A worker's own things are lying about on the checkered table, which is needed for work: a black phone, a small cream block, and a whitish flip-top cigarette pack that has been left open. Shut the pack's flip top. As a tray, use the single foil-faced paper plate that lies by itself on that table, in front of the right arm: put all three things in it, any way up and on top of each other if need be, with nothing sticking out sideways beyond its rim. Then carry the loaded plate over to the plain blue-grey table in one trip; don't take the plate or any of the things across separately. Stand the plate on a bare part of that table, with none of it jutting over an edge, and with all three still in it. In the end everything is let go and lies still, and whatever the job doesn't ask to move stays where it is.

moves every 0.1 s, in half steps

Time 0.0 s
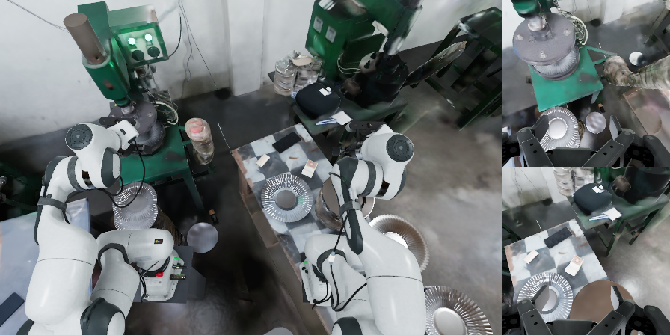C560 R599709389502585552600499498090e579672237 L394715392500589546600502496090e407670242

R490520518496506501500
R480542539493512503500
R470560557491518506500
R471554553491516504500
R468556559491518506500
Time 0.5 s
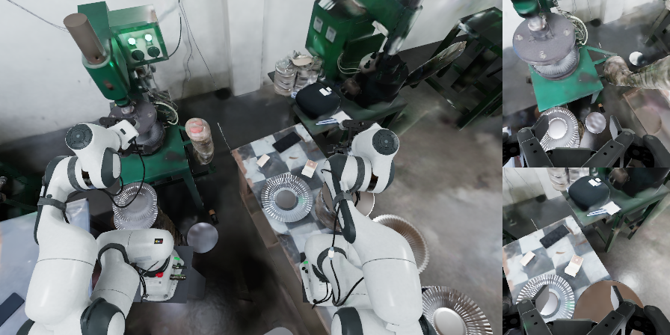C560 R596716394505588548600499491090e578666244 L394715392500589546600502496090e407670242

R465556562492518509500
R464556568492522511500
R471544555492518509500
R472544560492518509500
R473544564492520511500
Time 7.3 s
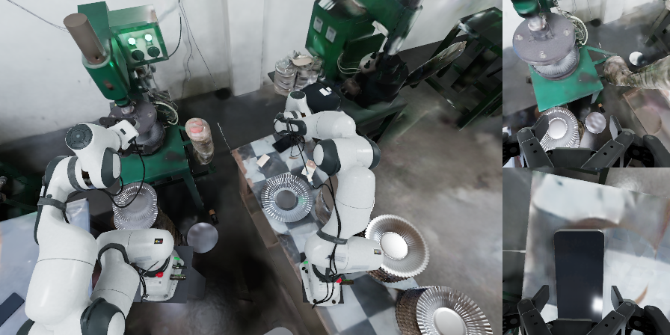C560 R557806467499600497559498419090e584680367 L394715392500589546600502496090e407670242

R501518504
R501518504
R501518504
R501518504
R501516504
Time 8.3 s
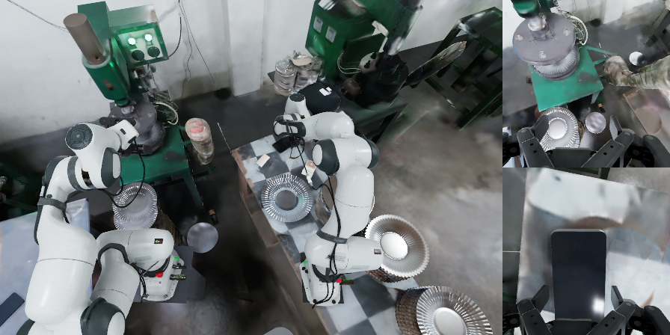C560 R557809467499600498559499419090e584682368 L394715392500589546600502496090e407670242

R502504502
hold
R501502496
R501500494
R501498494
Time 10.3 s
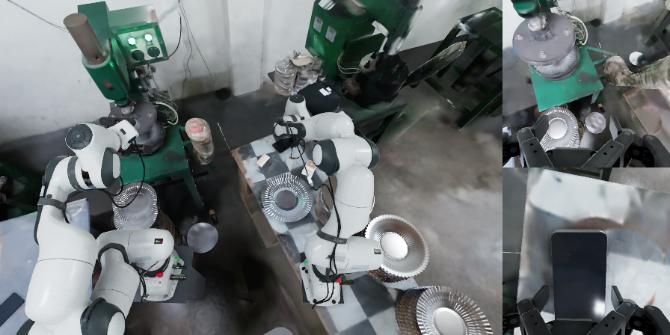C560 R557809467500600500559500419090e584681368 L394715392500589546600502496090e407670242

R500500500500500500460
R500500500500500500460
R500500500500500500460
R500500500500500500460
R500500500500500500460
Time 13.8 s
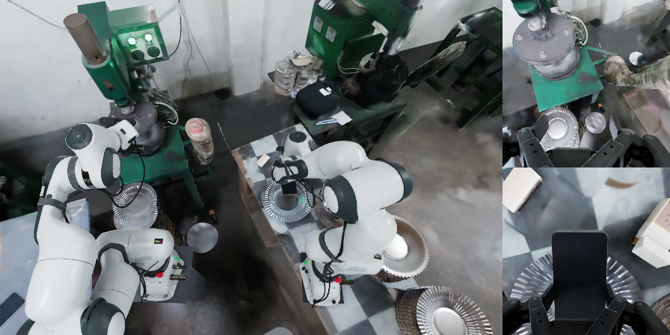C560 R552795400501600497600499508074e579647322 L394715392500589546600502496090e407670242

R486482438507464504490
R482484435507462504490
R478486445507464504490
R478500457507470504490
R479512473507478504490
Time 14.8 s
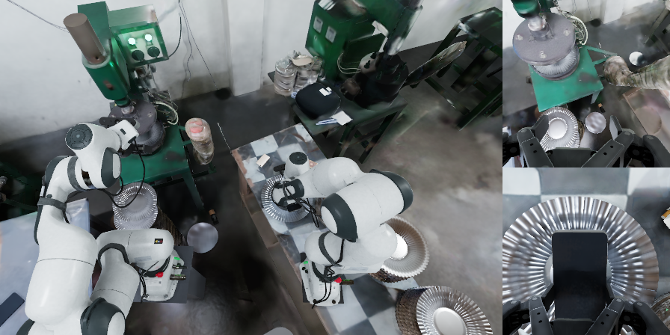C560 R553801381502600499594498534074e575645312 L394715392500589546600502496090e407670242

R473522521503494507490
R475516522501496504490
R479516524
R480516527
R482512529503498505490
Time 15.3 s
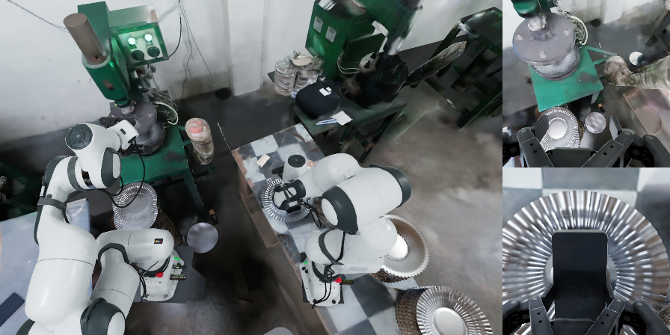C560 R552804381503600499593498536074e576646316 L394715392500589546600502496090e407670242

R482510529503498507490
R482508529503498507490
R482504529
R482502529501498504516
R482500529501498504516
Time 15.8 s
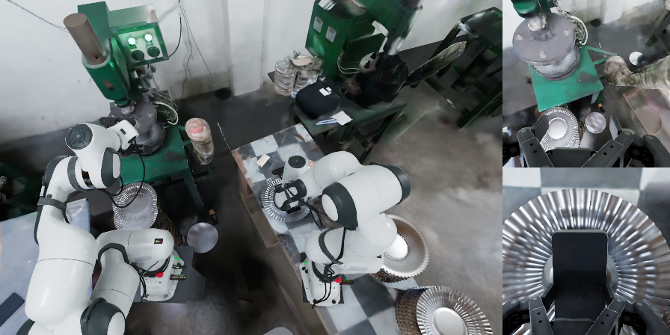C560 R552806381502600499593499536075e576646319 L394715392500589546600502496090e407670242

R482500529501498504516
R482500529503498505513
R483502525
R484504517
R488504508
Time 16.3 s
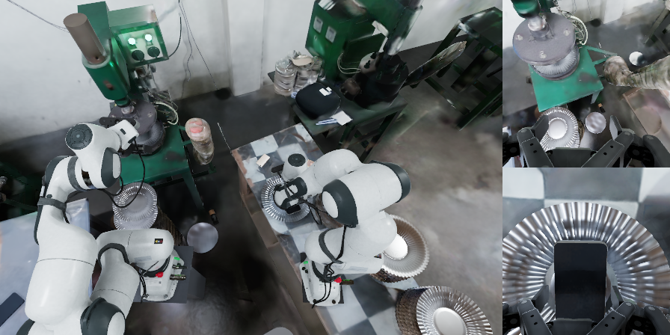C560 R550805384500600500593500536090e577647321 L394715392500589546600502496090e407670242

R493504503
hold
hold
R500496498
R502496498
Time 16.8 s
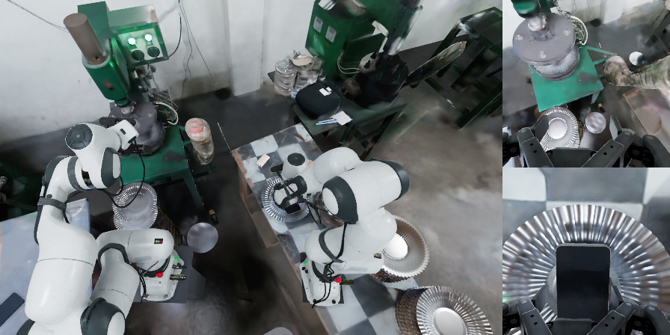C560 R549806384499600500593501537090e577647322 L394715392500589546600502496090e407670242

R502496498
R504496499
R504496499
R504496499
R504496499
R504496499
R504496499
R504496499
R504496499
R502496498
R503498496
R503498496
R503500495
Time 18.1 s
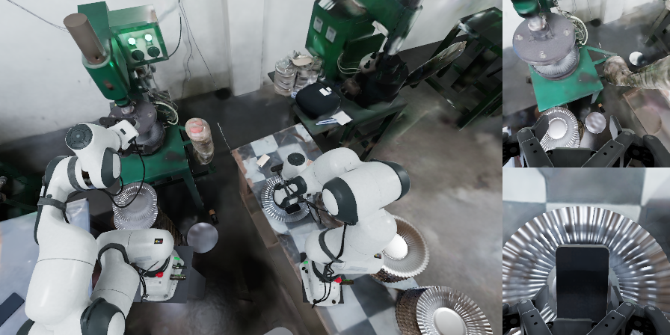C560 R549805385499600500593500537090e577647322 L394715392500589546600502496090e407670242

R501500494
R501500496
hold
R495456507498492500500
R491414515498486500500
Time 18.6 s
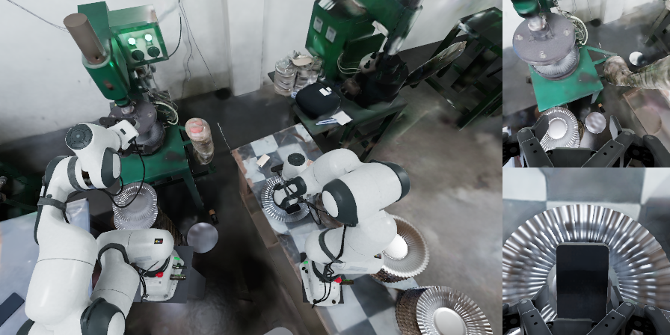C560 R550804384500600500593500537090e577647319 L394715392500589546600502496090e407670242

R484402527498470500500
R479404543502456498500
R468430547500448500500
R458458545497446504500
R454480546493444507500
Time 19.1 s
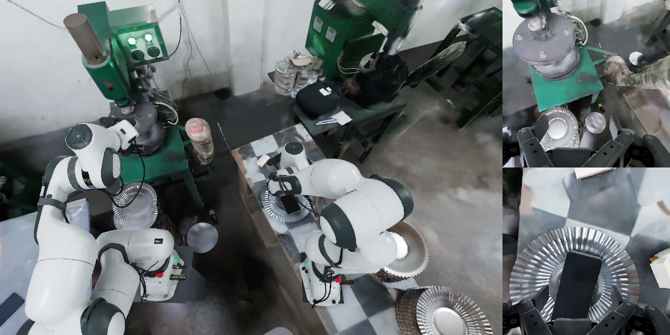C560 R548790391503600503579496561090e573645307 L394715392500589546600502496090e407670242

R456494548491444506500
R457504553491442504500
R454512556489442504500
R454518558489442506500
R456520558489442506500
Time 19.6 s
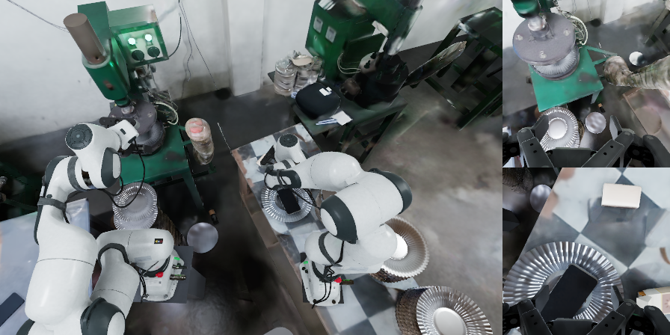C560 R543787399503600505554495584090e574645312 L394715392500589546600502496090e407670242

R459522561489442506500
R462522560489442504500
R462522560489442504500
R461522562489442502500
R463522562489442502500
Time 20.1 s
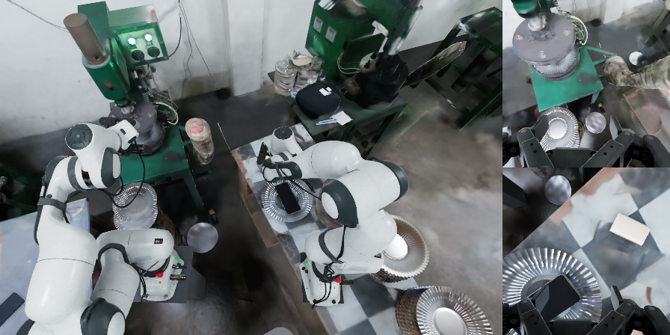C560 R538787408502600504521495598090e576647322 L394715392500589546600502496090e407670242

R463522562489442502500
R463524562489442502500
R463524562489442502500
R463526562489442502500
R463526562489442502500
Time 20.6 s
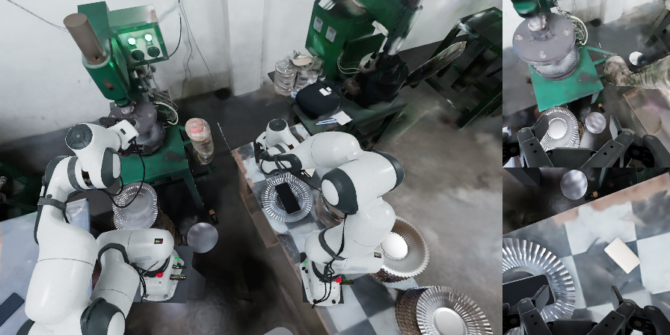C560 R533787417501600504486496599090e578650330 L394715392500589546600502496090e407670242

R465528562489442502500
R465528560489444502500
R465528560489444502476
R464530560489442502476
R464530560491442502477
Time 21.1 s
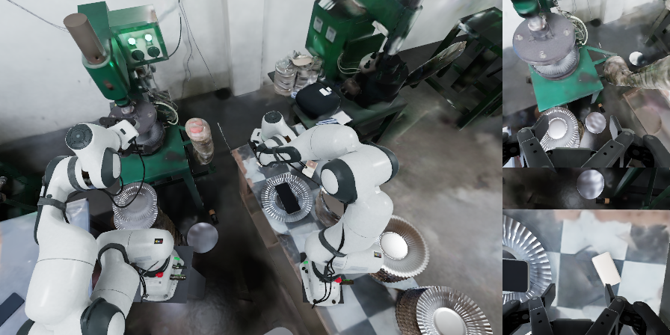C560 R528786425501600504453497588070e579654339 L394715392500589546600502496090e407670242

R466532558492446500492
R472532547492458500500
R478532540490466500500
R480532537490470500500
R483530533492472500500
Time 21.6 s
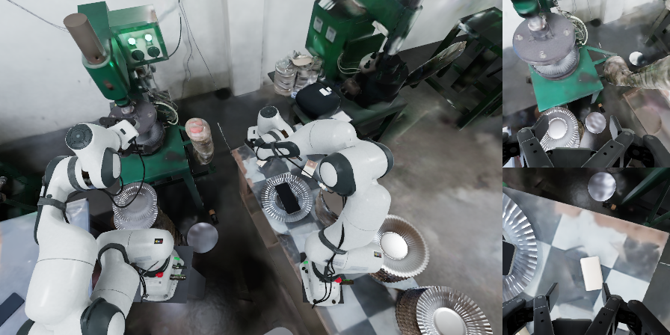C560 R524787432501600504433498575066e580657345 L394715392500589546600502496090e407670242

R483530533491472502500
R486532528491476502500
R488532528492478500500
R489532526492480500500
R489532524492482500500
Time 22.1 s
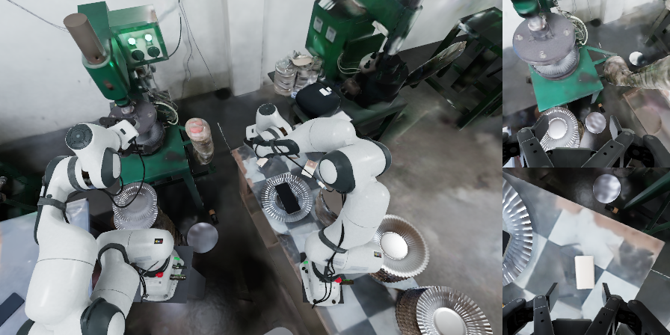C560 R522786435500600504425498566066e580659347 L394715392500589546600502496090e407670242

R492534521492486500500
R495534517492490500500
R495534515492492500500
R495532513492494500500
R496532511492494500500
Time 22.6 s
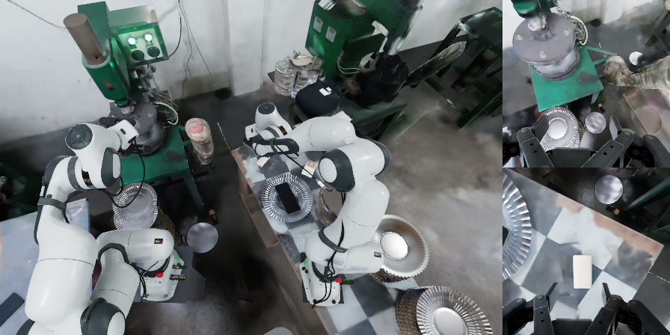C560 R522787436500600503422498563066e580661349 L394715392500589546600502496090e407670242

R496530511492496500500
R496528509494498501500
R499522506
R500512502
hold
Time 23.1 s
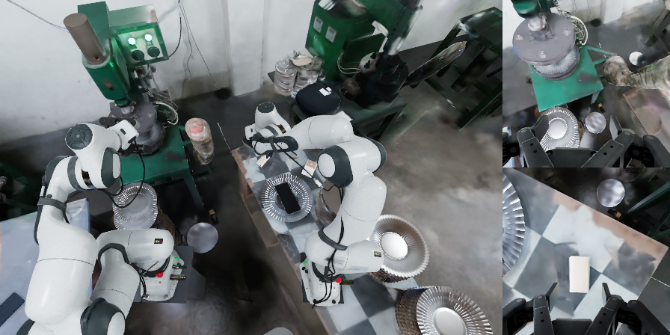C560 R521792438500600500421500562066e581664354 L394715392500589546600502496090e407670242

R503494496
R503492496
R505492495
R507492495
R507492495
R507492495
R507494495
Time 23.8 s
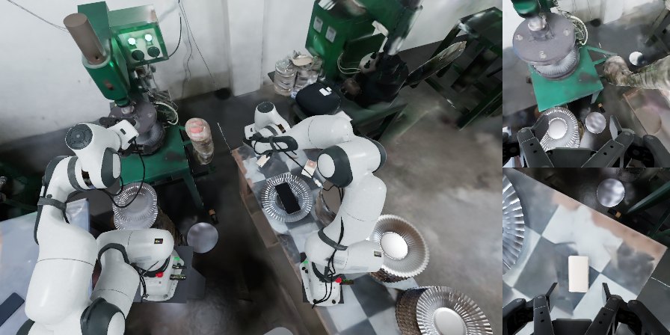C560 R521791438500600500421500562066e581664354 L394715392500589546600502496090e407670242

R505496495
R504500493
R502502492
R502504492
R501502496
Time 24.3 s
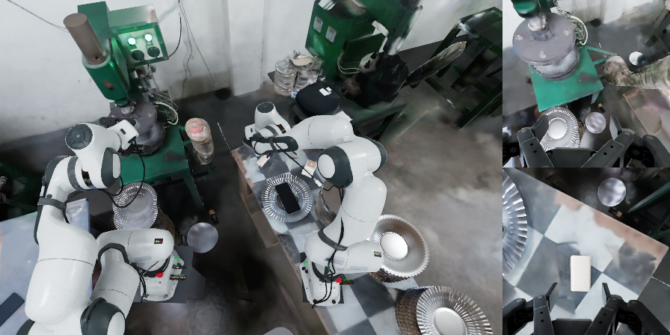C560 R521790437501600500421501561066e580664353 L394715392500589546600502496090e407670242

hold
hold
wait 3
R500526500
R502548498
R504562499
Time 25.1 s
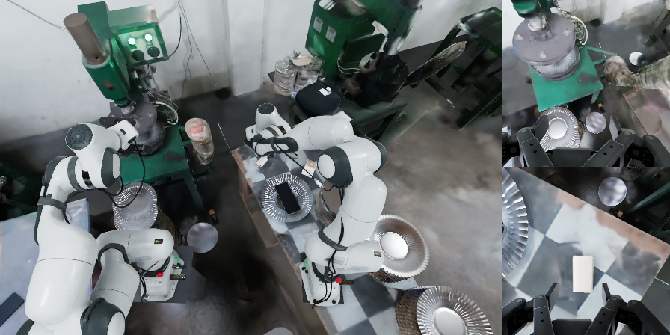C560 R522792437501600500421501562066e581663353 L394715392500589546600502496090e407670242

R500564500
R493562505
R488556508
R486550509
R488544510
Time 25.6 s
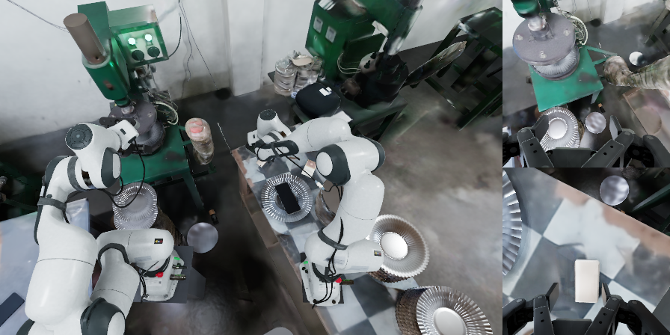C560 R524800435501600500421501562066e580666355 L394715392500589546600502496090e407670242

R487540512
R487532512
R487532512
R487534512
R487534512
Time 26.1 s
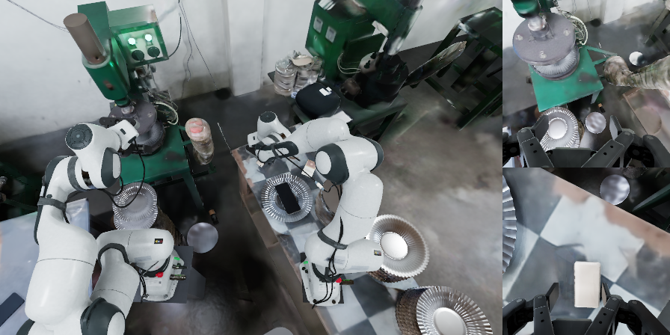C560 R524803435501600500421501562066e580667357 L394715392500589546600502496090e407670242

R485530511
R485526511
R485522513
R487520514
R487518514
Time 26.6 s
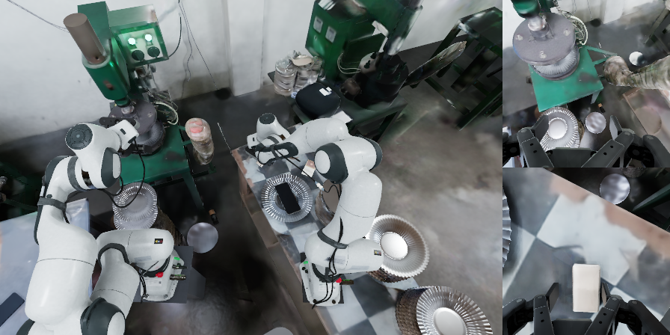C560 R524806435501600500421500562066e580669358 L394715392500589546600502496090e407670242

R489514512
R494508511
R496502507
R501498504
R502494500
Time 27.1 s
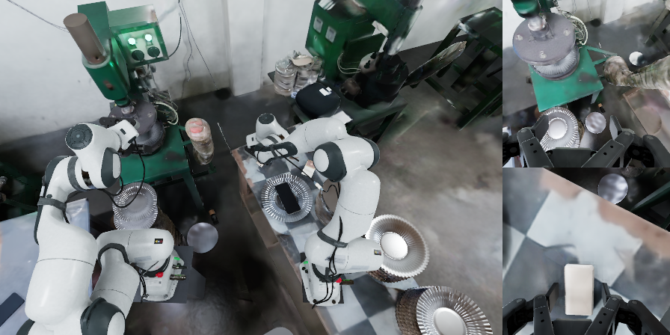C560 R522808437500600500421500562066e580671360 L394715392500589546600502496090e407670242

R503494496
R503496495
R503496495
R503496495
R503496495
R503496495
R505496495
R505496495
R505496495
R505496495
R505496495
R503496495
R503498496
R503498496
R501500496
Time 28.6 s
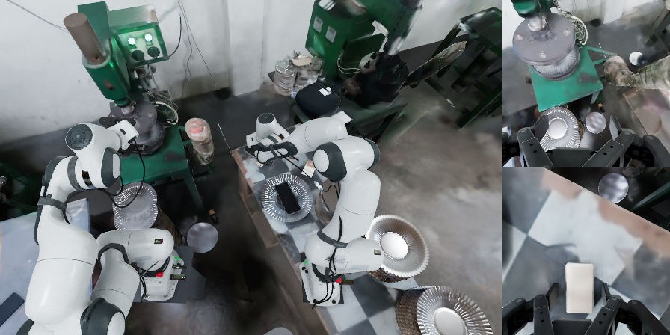C560 R523807437500600500421500562066e580671360 L394715392500589546600502496090e407670242

hold
hold
hold
hold
hold
R500500500500500502460
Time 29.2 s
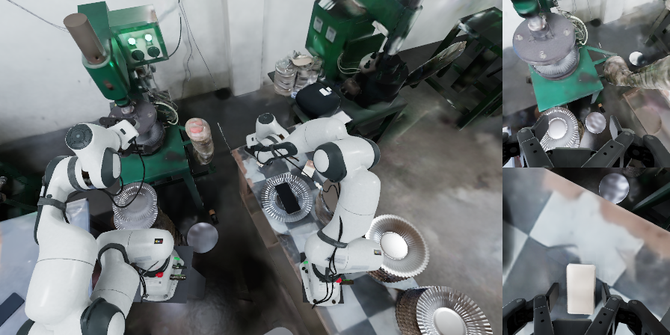C560 R523807437501600500421500562066e580670360 L394715392500589546600502496090e407670242

R500500500500500502460
R500500500500500502460
R500500500500500502460
R500500500500500502460
R500500502500500502460
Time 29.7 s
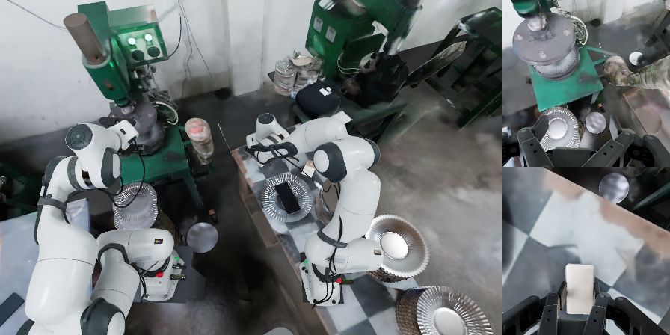C560 R523807436501600500421500562042e580670360 L394715392500589546600502496090e407670242

R500500502500500502460
hold
hold
R496500499
R494500499
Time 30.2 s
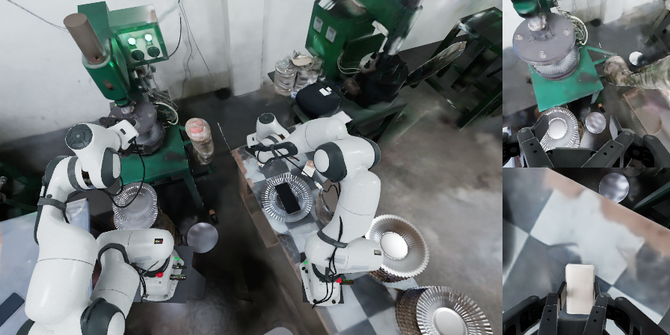C560 R523807437501600500422500562042e580670359 L394715392500589546600502496090e407670242

R497472493 L484526501493500507460
R500444488 L467550504487500512460
R505420483500502500490 L448574504482500519460
R512426482 L450570504482500517460
R524430462497506495490 L448576506482502519465
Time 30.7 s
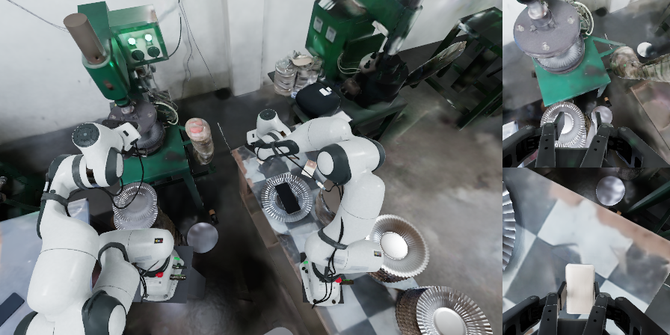C560 R522799437499600501421498562042e581666356 L391721392495591541600507497049e408667245

R530438443496508497490 L446580504479504522473
R537440430496508497490 L444588503477506524486
R535452440496506497490 L455572501482506521500
R540462433499508496490 L457576500481506523500
R541474427499510496490 L458580496479508524500
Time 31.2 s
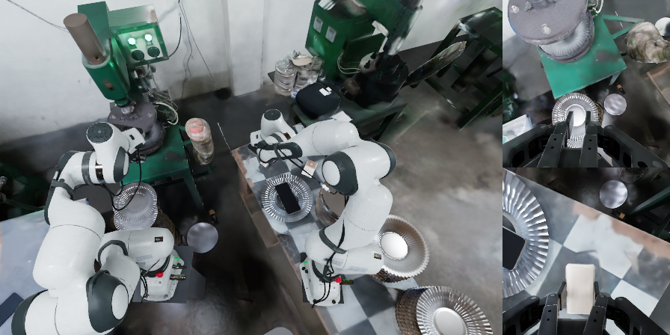C560 R527790427500600500424500565042e582657345 L383735392485594530598517494022e410659254

R543480417498512498490 L455590493476510526500
R533482435500510500490 L464574495482508521500
R535482436502510500490 L469576494480510520500
R536484434504512499490 L471580492480514520500
R540484424504512499490 L472588488477516524500
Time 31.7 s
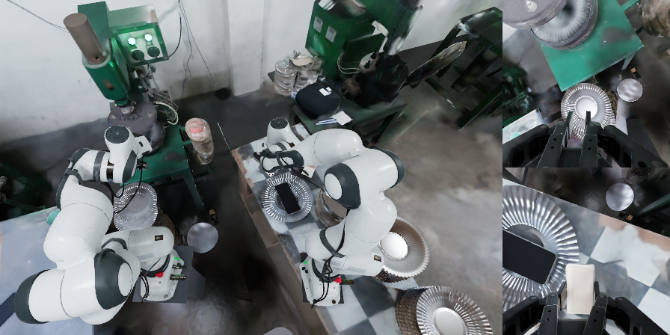C560 R535790411500600496429503571042e580651332 L377750391473595519594530484022e413652265

R529484445504510499490 L477570491482512517500
R532482441506508499490 L484574489482512517500
R535480440506510499490 L488576487482514519500
R538480430506512499490 L491586486481516523500
R531480449507508497490 L494570489486512518500
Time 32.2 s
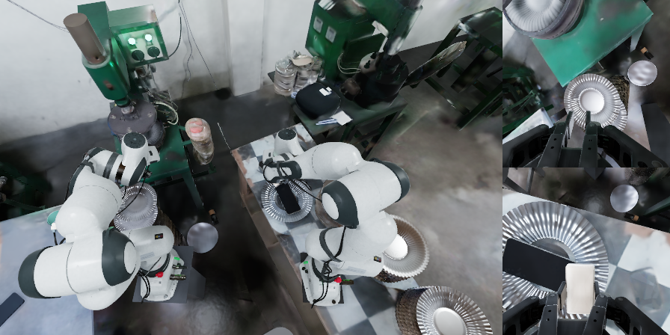C560 R540790399500600494434504575042e576647320 L376762389465593511589537472022e414648275

R531478447509508498490 L503572486487512516500e497480567
R530478443509510498490 L509576485486516518500e494480570
R532478433506510499490 L514584482484520519500
R520478451508506500490 L517568487487514514500
R520478449508506500490 L527570485489516512500
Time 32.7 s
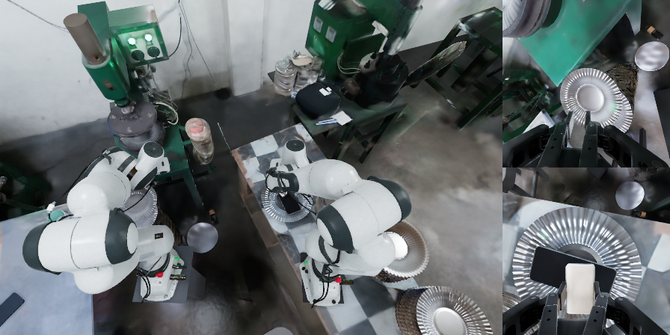C560 R549790385501600494440506580042e571645304 L378775386455589507579543457022e414645288

R521480445508508500490 L532572484489520514500
R524484433506510499490 L539580479489524516500
R516482450506506499490 L530566482492518511500
R507496465508502500490 L541564480494518509500
R498508477508502502490 L547562479494520509500
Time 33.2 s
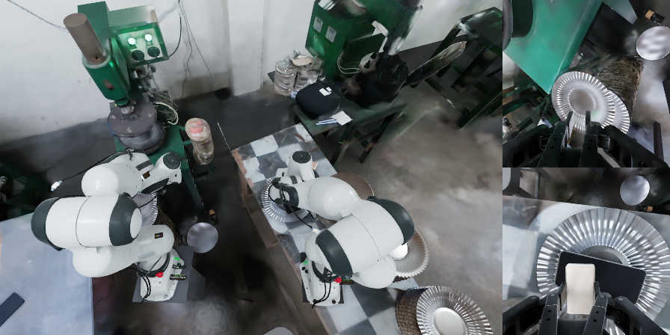C560 R556792374503600495445506583042e569645292 L385786384448585509569547444022e414643299

R495524483505502503490 L558566475496524511500
R490522490505502505490 L549556477496520509500
R480522498503500505490 L560548475498522508500
R471522504503498507490 L569540473499524506500
R464526509501498506490 L581536471503528507500
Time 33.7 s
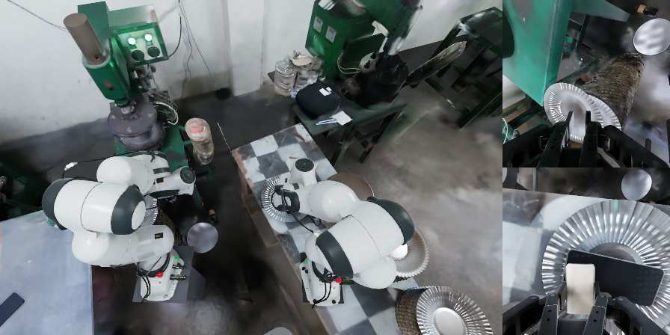C560 R559796370504600497446505584042e569645292 L397795381445582515556550434022e415643307

R463522511501498506490 L564528474503524507500
R465520511499498506490 L567520471505524507500
R469516512 L567514469507524507500
R471514515 L578510469509528506500
R473510515 L561506471509522506500
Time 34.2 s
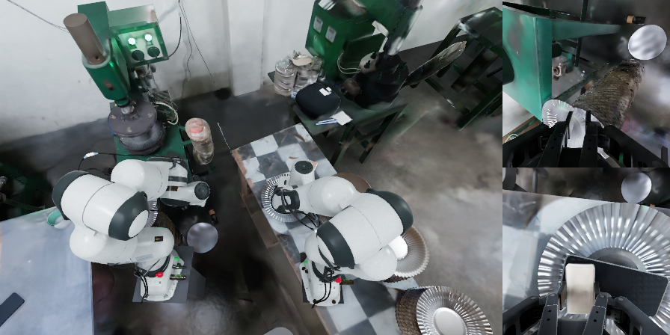C560 R558799370503600496445504584042e570645297 L412798377447581527543553427022e418644308

R474508517 L561504471509524504500
R476506518 L563502472511524504500
R476504518 L571500469514528503500
R476504518 L556500473512522502500
R476502518 L558498473514524501500e505500483
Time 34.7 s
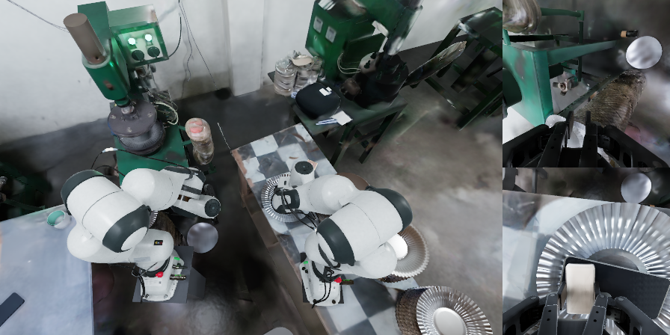C560 R558800370502600496445504584042e570645299 L427799373453579539531557424022e420644305

R476502518 L560498473514524501500
R476502516 L571498471516528499500
R479500514 L554500474513522498500
R486500509500500502519 L558502475513522498500
R493500505500500502519 L564502474513524496500
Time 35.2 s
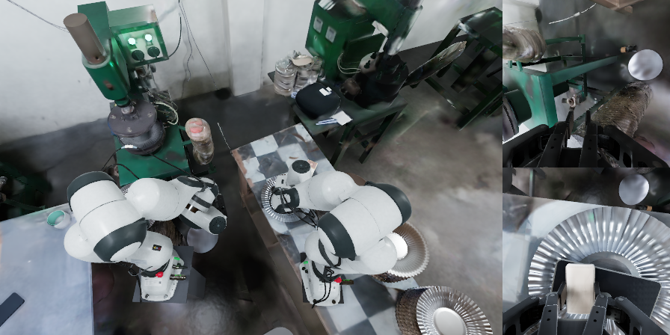C560 R554801372501600497445503583044e571645302 L441798368461576552520562424022e421644302

R500500502500500500519 L577502473513528495500
R504500499500500500514 L561502480511522496500
R505472503 L567502481511522496500
R507444507 L573504480511524494500
R508416512498498502500e482508386 L587506475512528492500
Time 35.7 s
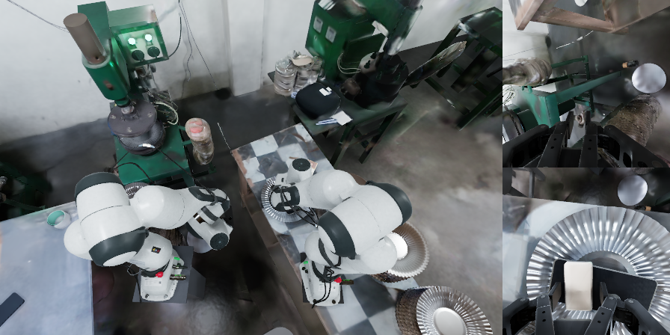C560 R554799373501600496446504584060e571645301 L454798364474573563510567426022e423644301

R505422507e480510388 L566506478507522493500
R505426524499490504500 L570506477507522493500
R513436539497484505500 L576504478507526493500
R514442554492482511500 L586504476510528492500
R518460571489478512500 L595506472510532490500
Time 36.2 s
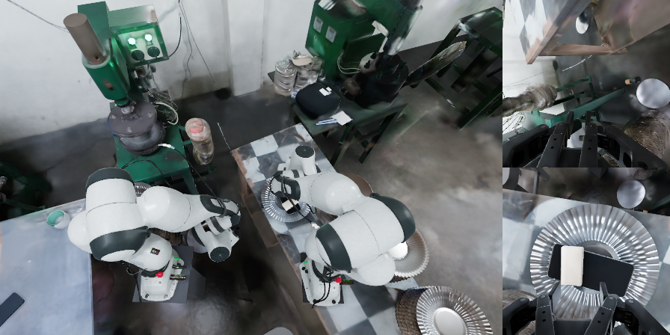C560 R556788381500600495440504580060e570645296 L468797360489570570500571429022e425645305

R523476580485476513500 L600508469510532490500
R518496581483474515500 L598508469508532489500
R520510582480474516500 L600510469508532489500
R524516582478472518500 L600510471508532489500
R527516579478472518500 L599510473508532489500
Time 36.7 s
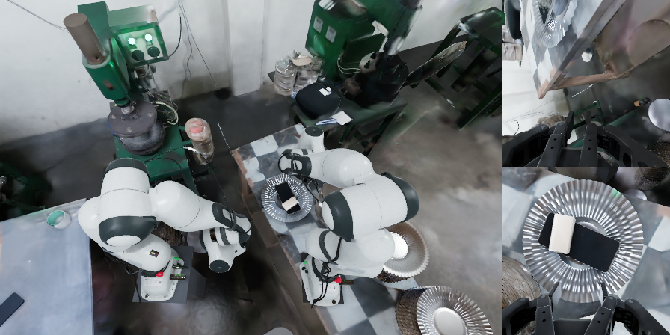C560 R563786397495599489429505570060e577645312 L487797356509565575489576436022e430647313

R533514578478472518515 L599512473508532489500
R538512575480472518515 L601512475508532489500
R538508573480472516515 L598512479508530489500
R543506570482470517500 L597512483510530490500
R545504570482470517500 L596514487512530492500
